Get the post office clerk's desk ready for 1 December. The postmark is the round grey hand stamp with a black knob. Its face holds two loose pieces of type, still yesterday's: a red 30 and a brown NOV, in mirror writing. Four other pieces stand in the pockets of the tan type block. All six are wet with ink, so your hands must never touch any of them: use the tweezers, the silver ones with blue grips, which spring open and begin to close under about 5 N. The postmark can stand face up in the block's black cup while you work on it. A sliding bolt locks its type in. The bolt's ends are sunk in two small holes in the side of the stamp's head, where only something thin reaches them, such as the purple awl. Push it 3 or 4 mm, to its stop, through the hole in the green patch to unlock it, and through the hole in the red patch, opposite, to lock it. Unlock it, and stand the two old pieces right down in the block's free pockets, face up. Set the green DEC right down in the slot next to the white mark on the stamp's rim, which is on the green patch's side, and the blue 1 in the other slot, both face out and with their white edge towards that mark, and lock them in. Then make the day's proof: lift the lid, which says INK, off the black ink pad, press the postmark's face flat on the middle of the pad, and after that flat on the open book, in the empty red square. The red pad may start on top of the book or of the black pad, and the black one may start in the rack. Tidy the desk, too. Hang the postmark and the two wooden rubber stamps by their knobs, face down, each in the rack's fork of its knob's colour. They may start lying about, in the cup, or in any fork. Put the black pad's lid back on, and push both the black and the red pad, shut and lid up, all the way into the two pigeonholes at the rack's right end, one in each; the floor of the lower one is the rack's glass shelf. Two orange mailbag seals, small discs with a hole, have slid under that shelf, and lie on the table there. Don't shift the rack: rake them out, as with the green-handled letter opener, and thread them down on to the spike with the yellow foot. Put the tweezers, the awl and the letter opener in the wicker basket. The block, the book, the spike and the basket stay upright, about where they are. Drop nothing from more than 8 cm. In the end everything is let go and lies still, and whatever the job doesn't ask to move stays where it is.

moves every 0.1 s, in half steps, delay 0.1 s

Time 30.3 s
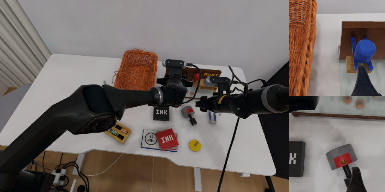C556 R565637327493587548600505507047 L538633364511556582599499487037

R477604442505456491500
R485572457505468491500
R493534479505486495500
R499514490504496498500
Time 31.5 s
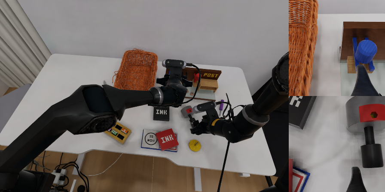C556 R561655318484587547594499533047 L537633364511556582599499488037

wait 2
R495520513
R491542523
R487550530
R489546540
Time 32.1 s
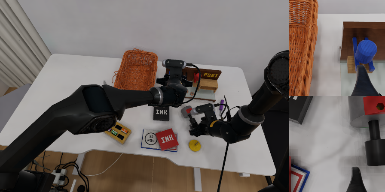C556 R560661318484588545594500533047 L537633364511556582599499488037

R492526531
R495512523
R496502515502498500486
R497500512502498500486
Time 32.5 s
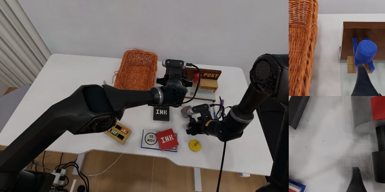C556 R559665320485588545594500533041 L537633364511556582599499488037

R497498512502498500492
R499498510
R499500508
hold
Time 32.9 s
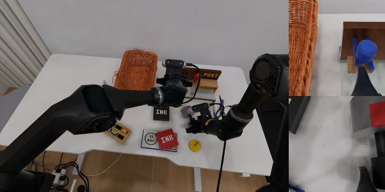C556 R559664322484587546594499533033 L537633364511556582599499488037

hold
R500502498498500498480
R500502498500500498480
R500500498500500500488
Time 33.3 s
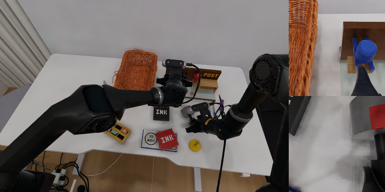C556 R559665322485587546594499533026 L537633364511556582599499488037

R500500498500500500488
R500500498500500500488
hold
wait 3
L487500493495514511540
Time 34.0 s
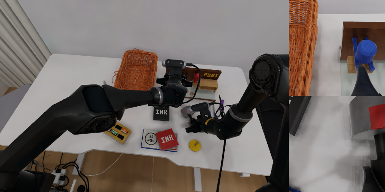C556 R559665322485587546594499533026 L537633364511556582599499488037

L474500487492526521540
L455500475486552532526
L444496466480570535507
R498480500 L432506452477586531500
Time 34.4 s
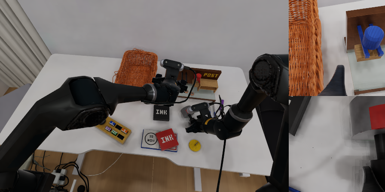C556 R559665322485587546594499533026 L532634360516563576595510471077

R498460500 L423516443477592525500
R471428511512480499490 L416514433481594512500
R444406521524460497490 L413502430488598501500
R411402531538436496490 L413482426496592486500
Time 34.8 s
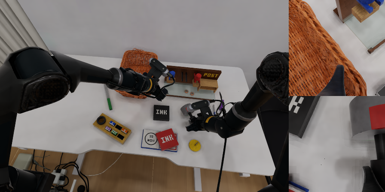C556 R555656324482585549591496541026 L513637350542577549563514424077

R432434522530450494490 L446474448504566481500
R422438525536444494490 L446460452509562471500
R407438533542436495490 L433464444511556458500
R386430544552420496490 L411470430514560450500
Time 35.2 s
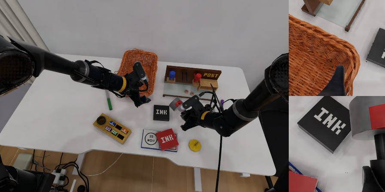C556 R545648325470580553576486564026 L503634342563572531535510407077

R375436553558414495490 L422476441515544454500
R374444555560412497490 L448474456513528458500
R375464549556414495490 L479482472507514473500
R378478545554416496490 L494490483502508484500
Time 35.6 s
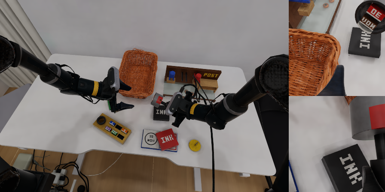C556 R523641333444565552532460586026 L489631333583552518514511402077

R403486534544432497490 L501492490499502492500
R428490525532450500490 L501494494499500494500
R459488515519472504490 L501496494
R477484511511486505490 L502496496
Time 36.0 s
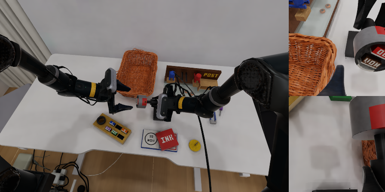C556 R511642336431559543505445583026 L489631333584551517513511401077

R487482510507496505490 L502496498
R491480511507498505490
R491480511505498505490
R493482511505500505490
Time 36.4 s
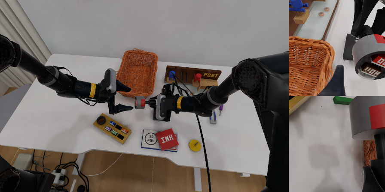C556 R510642336430558541501443582026 L490630332585549517513510401077

R495484511505500505490
R497488506
R498492504
R500494504
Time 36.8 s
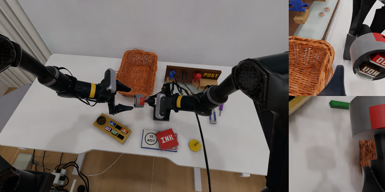C556 R509641337428556542502442581026 L490630332585549517514510401077

R500496504
R502496504
hold
hold
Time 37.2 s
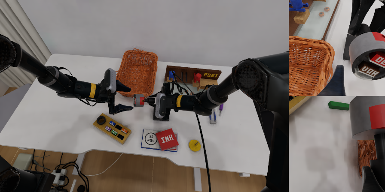C556 R508640338428556542502441581026 L490630332585549517514510401077

hold
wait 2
L514508500502500500500
L530514500504500498500
L543522505
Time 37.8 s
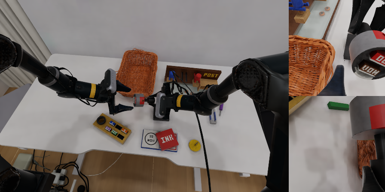C556 R508640338428555542502441581026 L490631332585549517514510402077

L552522510
L548514514506502497500
L542510515
L528506513
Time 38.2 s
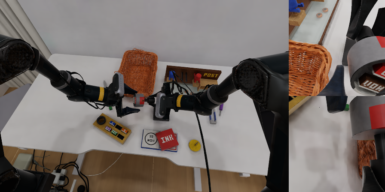C556 R508640338428555542502441581026 L498636332586548517514510402077

L515502510
L507498509504500502486
L505498507504500502486
L507498507504500502492
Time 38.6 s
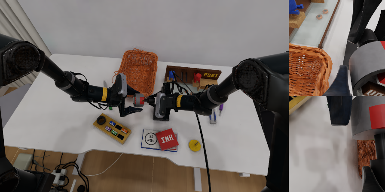C556 R508640338428555542502441581026 L499636333586548518514510402064

L507498507
L505498505
L502498504
L500498502500500500479
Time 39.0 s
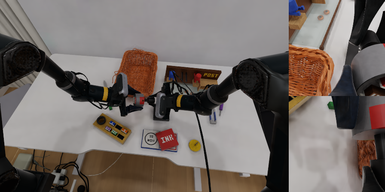C556 R508640338428555542502441581026 L499636333586548518514512402064

L500498502500500500479
L500498502500500500488
L500498502500500500488
L500498502500500500488
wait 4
R498502498498500500518
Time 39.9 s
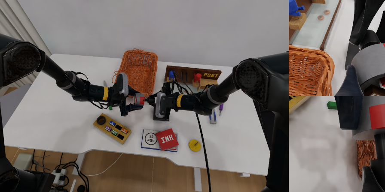C556 R509640338428555542503441581026 L500636333586548518514512402056

R498502498498500500518
R500502498500500500512
L502496500
L502494500
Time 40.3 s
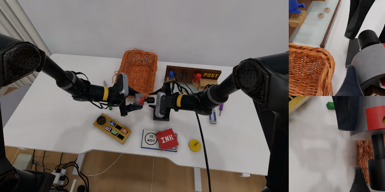C556 R509640338428555542503442581043 L499637333585549518514512402056

L502494500
L502496500
R526486485 L502496500
R553468470 L502496500
R566458462 L483498494499488508490
R564460460 L465502490496476521490
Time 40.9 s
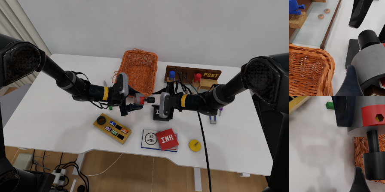C556 R515635335428555543503440580043 L499636333585549519515512402056

R539476471 L427500478491454539490
R518490482 L398500472488440554490
R507500489 L374500461479430559490
R503504490 L362502456471426558490
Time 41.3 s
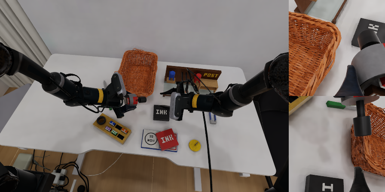C556 R519631333428555543502440580043 L487633330563568538539514409056

R501504492 L361510452458424549490
R503504492 L367516449448424540490
R501502494 L381532450441424529490
L391542450434426524490
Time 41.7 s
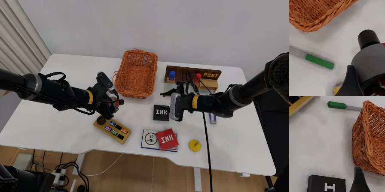C556 R519632332428555543503441581043 L467634325527588540572509431056

L412550458433432514490
L430552466432436508490
L452548469444452505490
L466540472456466503490
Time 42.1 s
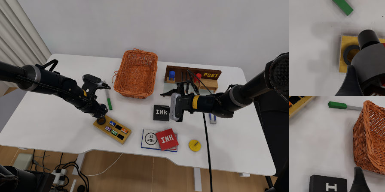C556 R519632331428555542503441581043 L455640322511598516593496463056

L481526476472482501490
L491516477482494502490
L496508480488500501490
L496508480490502501490
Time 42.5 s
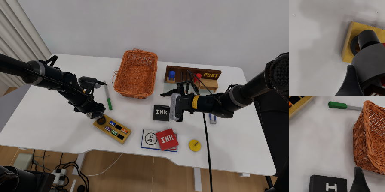C556 R519632331428555542503441581043 L453642322510599510595493471056

L496508480490502501490
L498508480490502503490
L498506482492502503490
L497504488
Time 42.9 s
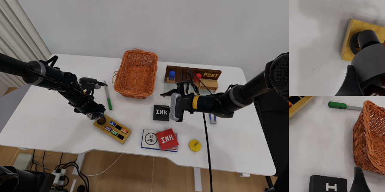C556 R519632331428555542503441581043 L453643320510599507595492471056

L498500496
L498500498
hold
hold
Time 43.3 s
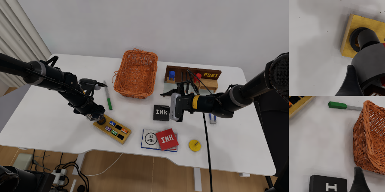C556 R519632331428555542503441581043 L453643319510599506595492470056

hold
L502508498
L501514494
L501518490
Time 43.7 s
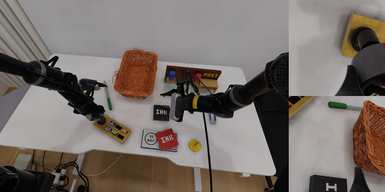C556 R519632331428555542503441581043 L452644319509599505595493470056

L500520486
L498516484498500500490
L498512484
L501506492489500505490
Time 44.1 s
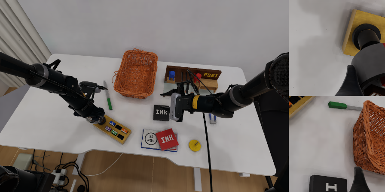C556 R519632331428555542503441581043 L452646318509600505595493471056

L504504498481500510490
L506502501476500515490
L504500504474500517490
L504500504474500517490
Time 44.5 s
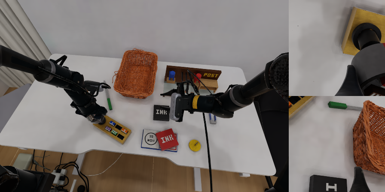C556 R519632331428555542503441581043 L453646319503600494596496472056

L504498504474500515490
L504498504476500515490
L507498505476502515490
L504502504483502512490
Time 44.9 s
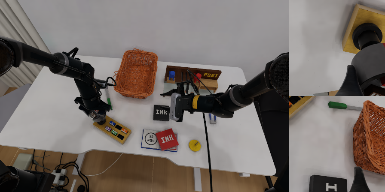C556 R519632331428555542503441581043 L454646321496598482596499473056

L504506502491502507490
L502506498
L502504498
hold
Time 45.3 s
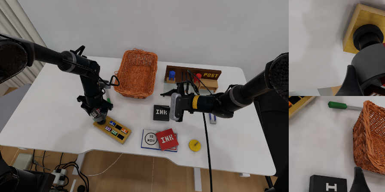C556 R519632331428555542503441581043 L454647321492597477596501472056

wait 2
L502508498
L502518500
L500524500
L500528502
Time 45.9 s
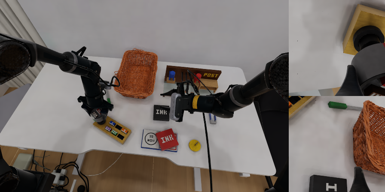C556 R519632331428555542503441581043 L455649321491597476596502472056

L500520500
L500510500
hold
hold
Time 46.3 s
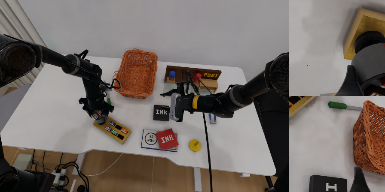C556 R519632331428555542503441581043 L455652321491597476596502472056

L500502500500502500516
L500502500500502500516
L500502500500502500511
hold
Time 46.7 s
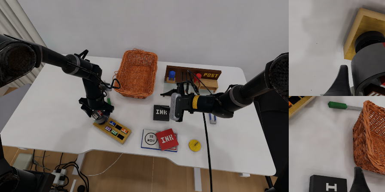C556 R519632331428555542503441581043 L455652321491597476596502472070

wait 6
R520510500491514493500 L503482506
R540518499482528488500 L503462510
R574534499467552480500 L504434516
R598544498459568475500 L504410518
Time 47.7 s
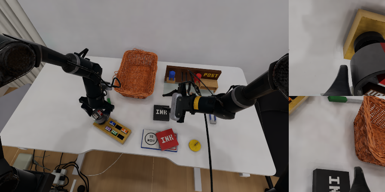C556 R524634331436562546510447584043 L455648323491597476596502471070

R614552497453578473500 L504418516
R616556492451582474500 L501434510
R615558486451584478500 L498460502
R615558482449584480500 L496478498
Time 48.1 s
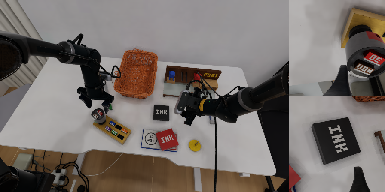C556 R541641331465579549537463585043 L456638325491597477596502470070

R611554483452584486500 L496486498
R607548487454586489500 L498488498
R604544492455590495500 L498490498
R602542490455592497500 L498490500
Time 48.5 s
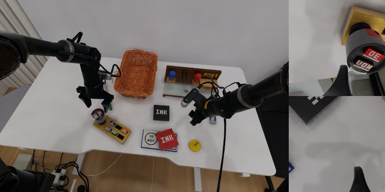C556 R559649328493593536571479567043 L456637325491597476595502470070

R596538491458592503500 L498492500
R590536491461592507500 L498494500
R582532492463590512500
R578528495466588516500
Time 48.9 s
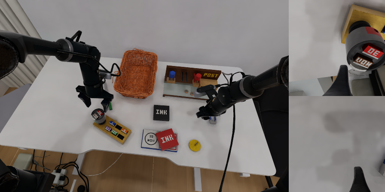C556 R575655327505599515596491527043 L456636325491597476595502470070

R558522493472570515500
R539516493479552513500
R519512494487528508500
R507508495493514505500
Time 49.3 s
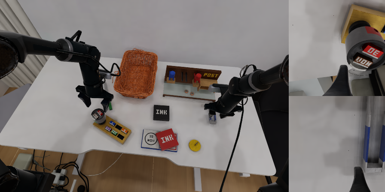C556 R584658327502600502600499490043 L456636325491597476595502470070

R502504498494506503500
hold
hold
hold
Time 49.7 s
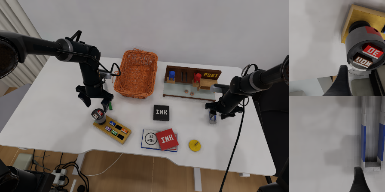C556 R585658326501600500599499487043 L456636325491597476596502471070

hold
hold
hold
hold
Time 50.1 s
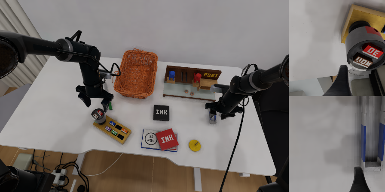C556 R585659326500600499599500486043 L456636325491597476596502471070

hold
R500526502
R500550502
R500556502
R501548508
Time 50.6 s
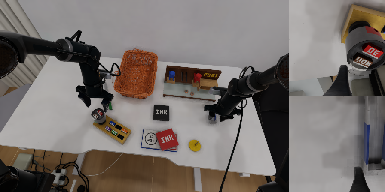C556 R585664325500600496599500486043 L456636325491597476596502471070

R501532512506500499500
R501520512506500499500
R501510510506500499488
R501504510506498499488
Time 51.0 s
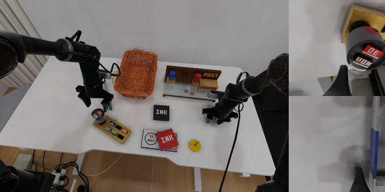C556 R585669325500600496599500485040 L456636325491597476596502471070

R501502508504498500494
R501502506
R501502506
R501502506
R501502506504498498488
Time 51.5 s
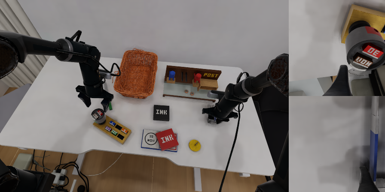C556 R585669325500600497599500485032 L456636325491597476596502471070

R501502506504498498488
R498502502502498500494
hold
hold
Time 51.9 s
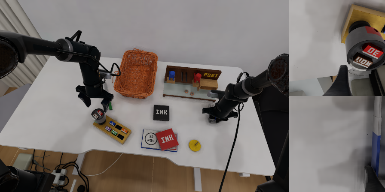C556 R585669326500600498599500485022 L456636325491597476596502471070

hold
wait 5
R496470496498504500500
R489440495498506500500
R445418492498532500500
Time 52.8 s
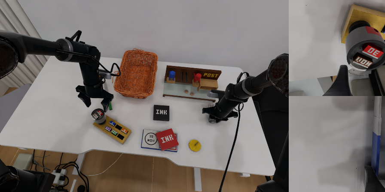C556 R585668327500600499599500485022 L456636325491597476596502471070

R400410490498556502500
R367444484496574502500
R357478481496582502500
R371526481494578503500
